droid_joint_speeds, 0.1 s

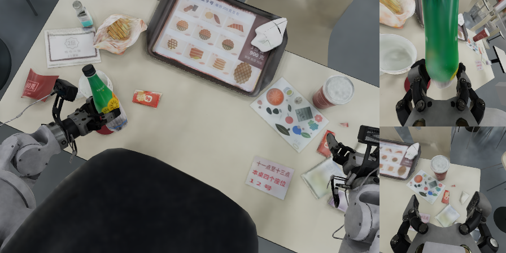R joints -97 -45 102 -117 -43 -3 48, 461 -349 205, 80 20 -57, 25 -97 1, 120. L joints 137 -73 -106 -123 35 -21 -21, 273 273 128, 82 -39 -42, -11 -83 55, 67. Camera 186 -19 1031, 15 7 -99, 43 -90 0

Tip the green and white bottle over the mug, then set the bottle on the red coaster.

[0.00, 0.00, 0.00, 0.00, 0.00, 0.00, 0.00, 0.00, 0.09, -0.31, -0.03, 0.06, 1.37, -0.30, 0.86, 0.78]
